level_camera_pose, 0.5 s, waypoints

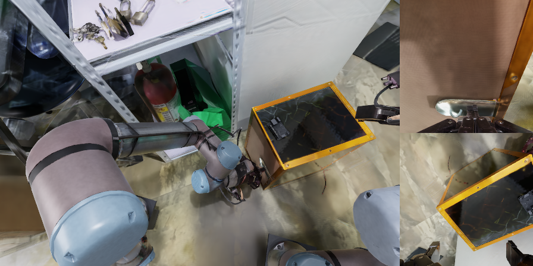R 357 444 217, 13 89 44, -97 1 26, 88. L 146 836 205, 75 62 24, 31 0 -95, 0. Camera 1061, -12 90 42, 99 13 0
R589611304513589544403501526088 L537709301575562524531500405000

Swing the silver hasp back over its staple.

R589611304513589545403501526088 L531697299575562525532500405052
